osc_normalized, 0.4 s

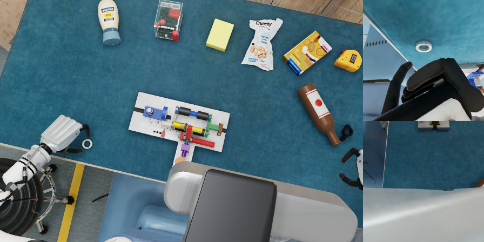R 335 -420 191, 4 57 -82, 100 -6 1, 29, tips -31 79 135, -35 123 134, -30 80 72, -46 83 67, -64 89 60. L 272 337 46, -15 -63 -76, 97 -24 0, 40, tips 35 72 136, 39 128 134, 32 81 71, 49 85 65, 65 90 57. Camera 194 1 1125, 19 4 -98, 20 -98 0

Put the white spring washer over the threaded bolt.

[0.000, 0.000, 0.000, 0.000, 0.000, 0.000, 0.37, 0.000, 0.000, 0.000, 0.000, 0.000, 0.000, 0.000, 0.000, 0.000, 0.000, 0.000, 0.000, 0.000, 0.000, 0.000, 0.003, 0.006, -0.071, 0.000, 0.000, 0.000, 0.23, 0.000, 0.000, 0.000, 0.000, 0.000, 0.000, 0.000, 0.000, 0.000, 0.000, 0.000, 0.000, 0.000, 0.000, 0.000]
